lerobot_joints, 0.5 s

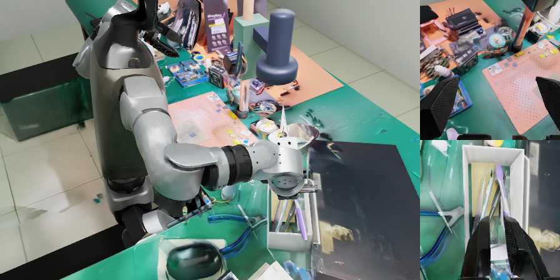R joints -2 -93 6 -10 36 20 50, 246 -261 101, 32 33 -89, 89 -42 17, 13. L joints 20 39 71 -47 -19 71 -80, 168 275 174, 75 -33 -57, -38 -93 4, 82. Camera -66 -723 731, 23 71 -67, 95 -32 -2
{"right_j1.pos": -1.9, "right_j2.pos": -93.2, "right_j3.pos": 6.5, "right_j4.pos": -9.8, "right_j5.pos": 36.3, "right_j6.pos": 19.8, "right_j7.pos": 50.0, "right_grip.pos": 16, "left_j1.pos": 20.4, "left_j2.pos": 38.9, "left_j3.pos": 71.1, "left_j4.pos": -47.5, "left_j5.pos": -18.9, "left_j6.pos": 71.3, "left_j7.pos": -80.1, "left_grip.pos": 100}

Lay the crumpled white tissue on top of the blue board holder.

{"right_j1.pos": -2.2, "right_j2.pos": -93.3, "right_j3.pos": 6.4, "right_j4.pos": -9.4, "right_j5.pos": 36.7, "right_j6.pos": 19.7, "right_j7.pos": 50.7, "right_grip.pos": 15, "left_j1.pos": 20.4, "left_j2.pos": 38.9, "left_j3.pos": 71.1, "left_j4.pos": -47.5, "left_j5.pos": -18.9, "left_j6.pos": 71.3, "left_j7.pos": -80.1, "left_grip.pos": 100}
